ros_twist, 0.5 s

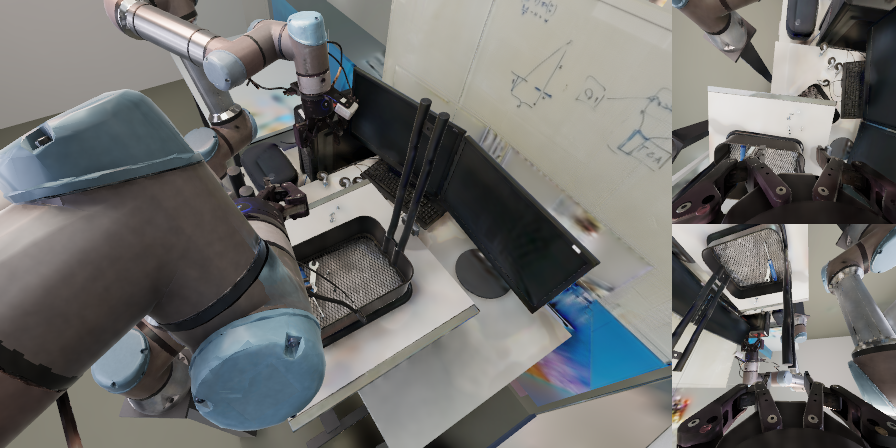R 313 -197 590, -27 85 -46, -95 -30 0, 55. L 400 197 310, 11 -14 -98, 80 60 1, 80. Camera 438 -502 941, -1 58 -81, 100 2 0

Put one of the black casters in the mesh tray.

right_twist: {linear: {x: 0.000, y: 0.000, z: 0.000}, angular: {x: 0.00, y: 0.00, z: 0.00}}
right_gripper: {position: 0.055}
left_twist: {linear: {x: 0.000, y: -0.001, z: -0.002}, angular: {x: 0.00, y: -0.01, z: 0.00}}
left_gripper: {position: 0.080}
